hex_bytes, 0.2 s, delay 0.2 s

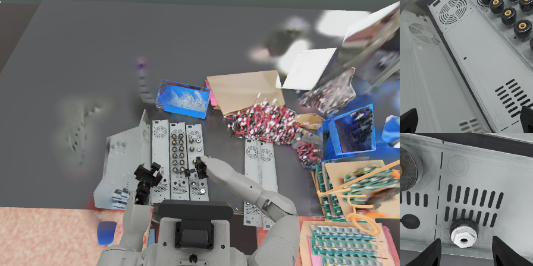R 43 1307 407, 0 100 0, -25 0 97, 45. L -241 1181 391, 3 62 78, 84 41 -36, 90. Camera 1345, 2 89 46, 100 -2 0

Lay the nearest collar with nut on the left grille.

7FB80182E8008008007D380080080080080080001E
